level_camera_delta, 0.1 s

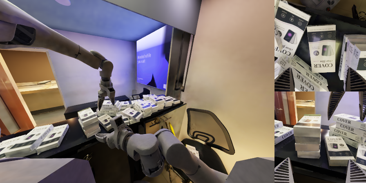R -191 367 378, -67 37 64, 69 0 72, 113. L -256 312 565, -19 96 20, -71 1 -71, 108. Base. Camera 481, 0 31 95, 100 1 0

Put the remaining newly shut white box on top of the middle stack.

R500500500500500500501 L545497516501501500501 B500500500
